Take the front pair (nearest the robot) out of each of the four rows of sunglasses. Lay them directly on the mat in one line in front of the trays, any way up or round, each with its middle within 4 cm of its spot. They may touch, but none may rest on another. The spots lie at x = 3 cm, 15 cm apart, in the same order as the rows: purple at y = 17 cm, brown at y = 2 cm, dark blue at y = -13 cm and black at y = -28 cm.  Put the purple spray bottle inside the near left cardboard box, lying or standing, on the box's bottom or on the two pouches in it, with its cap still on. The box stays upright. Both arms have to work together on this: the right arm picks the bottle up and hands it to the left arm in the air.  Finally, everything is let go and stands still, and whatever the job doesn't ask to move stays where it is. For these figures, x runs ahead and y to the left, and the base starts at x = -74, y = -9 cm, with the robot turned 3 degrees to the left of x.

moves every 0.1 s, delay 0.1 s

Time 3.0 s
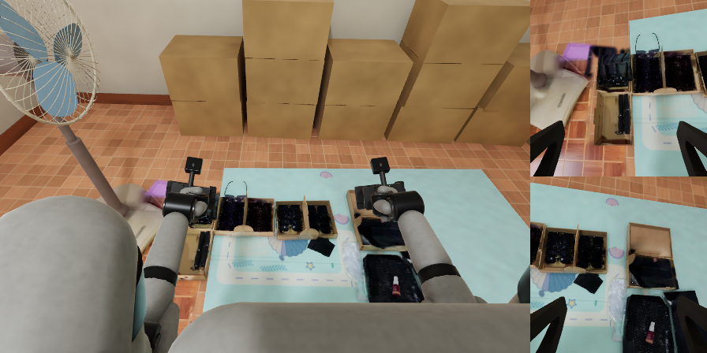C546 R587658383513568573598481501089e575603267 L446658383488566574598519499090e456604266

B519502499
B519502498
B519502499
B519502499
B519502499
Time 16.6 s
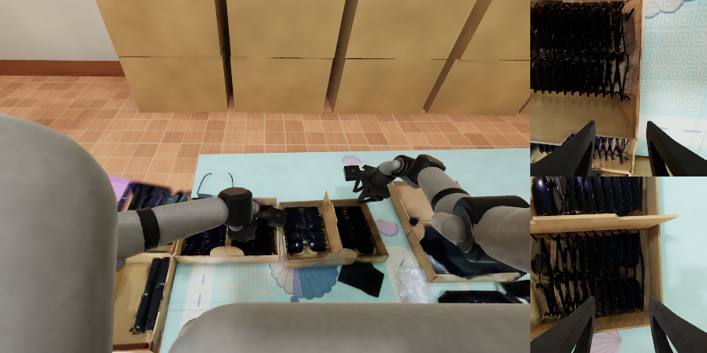C547 R575664380466593509501491600043e577576297 L487663346499599512501512401040e436572285

R499520499e504521498 L508519495
R495518500e504521498 L507518496
R499519501 L507520495
R504512502 L504515496
R503510502 L505512497
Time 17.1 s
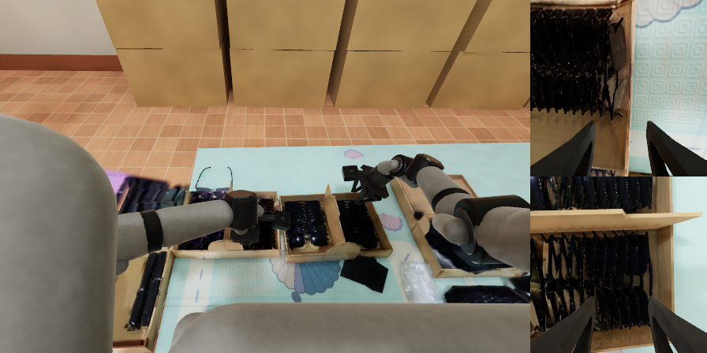C546 R573663383465593509500491600043e577575299 L489662346500599511500511401040e436572287

R500510501 L505510498
R498511499 L505511497
R495510500 L505510497
R495509501 L503510497
R496510500 L504510498
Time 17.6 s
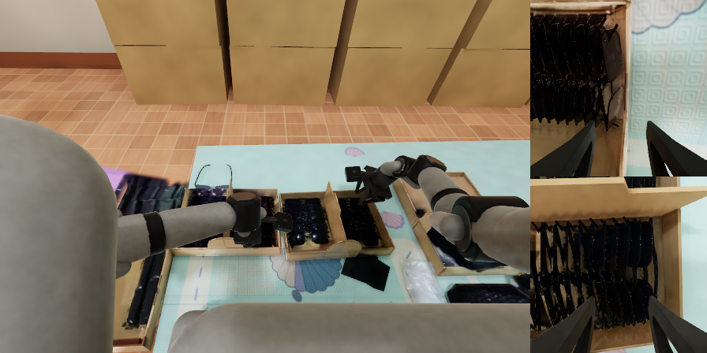C546 R579659382467594510502491600043e579571299 L494658345500599511500511401040e440568288

R496509499 L504509498
R496507499 L503507498
R496505499 L502505498
R497503499 L501503499
R497502499 L500502500
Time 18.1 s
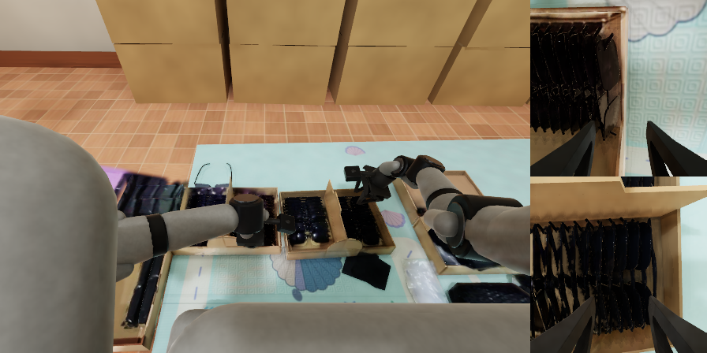C547 R575662384467594510501490599043e575575300 L493661344500599512500512401040e438572287

R498503499 L500502500
R498503499 L500502500
R499503499 L500502499
L500502499
L500502499
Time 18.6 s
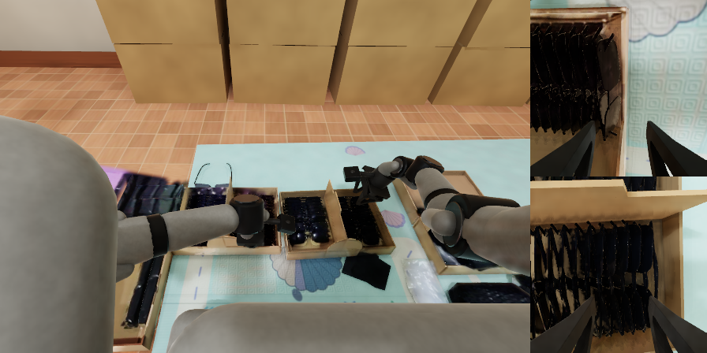C547 R575663383466594510501490600043e574575300 L493662344500599512500512401040e438572287

hold
hold
R501502500e500503499
R505503499501501500500e501507496
R510505498502502499500e503514490
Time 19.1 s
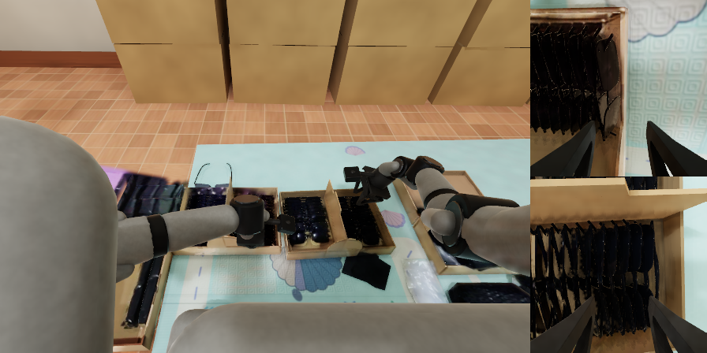C547 R575663383466594510501490600043e574576299 L493662344500599512500512401040e438572287

R515507496502503499500e505519486
R520507493502504498500e507522481
R524507490503504497500e508527475
R521508486503504498500e508529471
R517509480502503499500e507529467
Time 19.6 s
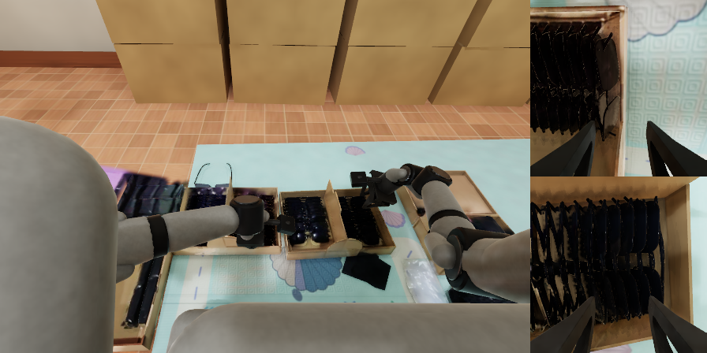C547 R582665380468593517506484599043e576587289 L492662344500599512500512401040e438573287

R513507477503502498500e507529463
R508503476503501498500e506528460
R502502472503500499500e505525459
R496500470502499500500e505522458
R491498469502498500500e504519459
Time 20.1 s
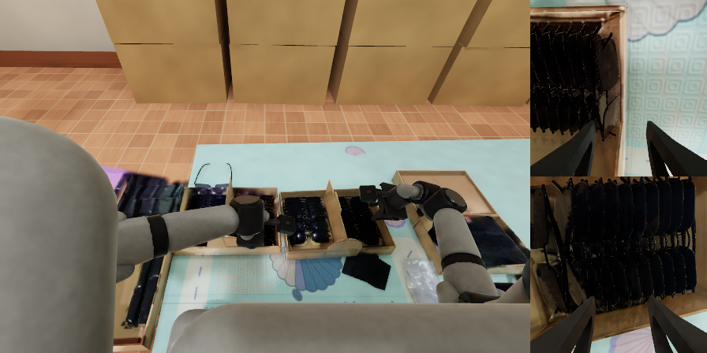C547 R584665368470593522506478597043e578599271 L492662344500599512500512401040e438573287

R487496470502497501500e503515461
R485495471502497501500e502512464
R484495473501497501500e502509468
R484495477501497501500e502507474
R487496483500498501500e502504481
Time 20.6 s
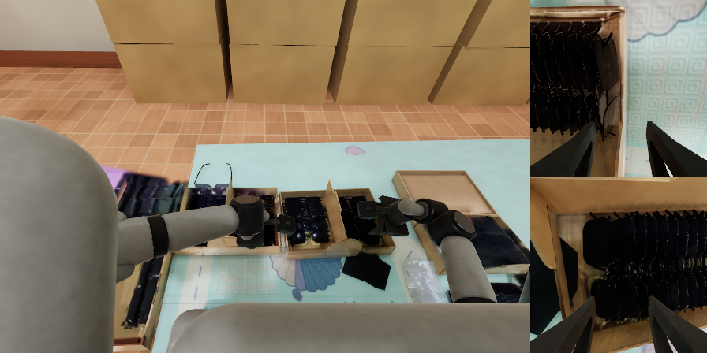C547 R577662356467591524502475597043e579605255 L492662344500599512500512401040e438573287

R493497490e502502489
R497498497e501501496
R499498500
R499498501
R499499501
